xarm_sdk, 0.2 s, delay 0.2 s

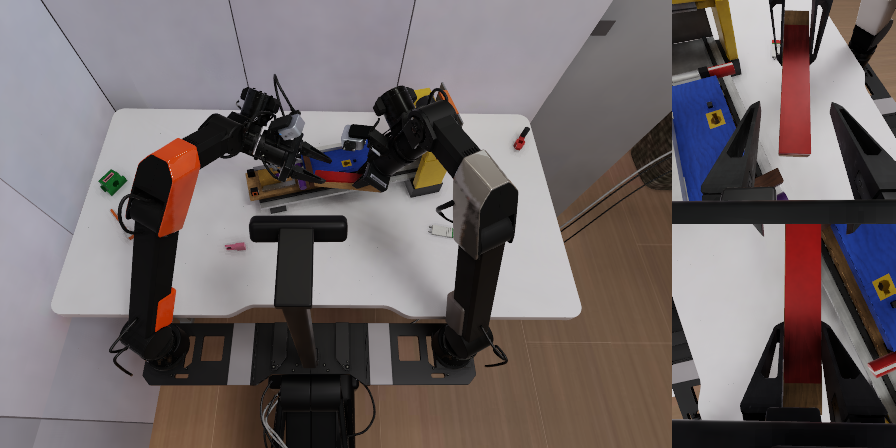R 300 -103 174, 7 53 -85, 96 -26 -8, 26. L 320 -28 181, -24 -92 -32, -97 22 11, 53. Camera -178 -37 896, 46 -2 -89, -1 -100 2
right.set_servo_cartesian([300.1, -102.6, 174.4, -174.3, -31.8, 72.0])
right.set_gripper_position(227)
left.set_servo_cartesian([320.0, -28.4, 181.0, 160.5, -70.3, -84.2])
left.set_gripper_position(465)

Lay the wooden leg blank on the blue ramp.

right.set_gripper_position(0)
left.set_servo_cartesian([315.8, -40.4, 185.7, 159.7, -70.1, -84.9])
left.set_gripper_position(460)
